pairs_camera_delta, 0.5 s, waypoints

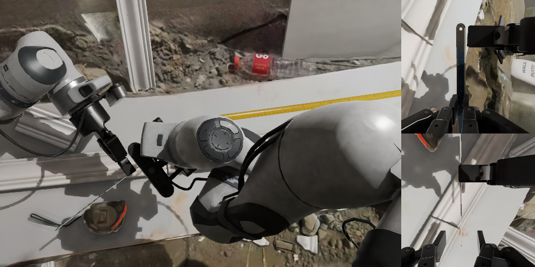R -86 35 930, -34 7 94, -58 -80 -15, 47. L -163 80 920, 58 80 14, 33 -8 -94, 12. Camera 963, 0 -47 -88

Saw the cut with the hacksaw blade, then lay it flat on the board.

R: position x=-3 y=+0 z=+7 rotation rx=-0.3 ry=+0.3 rz=-0.1 | L: position x=-1 y=+0 z=+0 grip=-12
